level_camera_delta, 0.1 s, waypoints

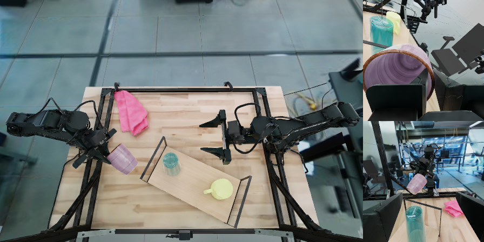R 72 595 211, -100 4 -1, -1 3 100, 80. L -275 677 147, 67 46 -58, -43 -39 -81, 6. Camera 937, -1 91 42, 100 1 0

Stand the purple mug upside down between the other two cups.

R487505489529499497501 L516472496478493492494
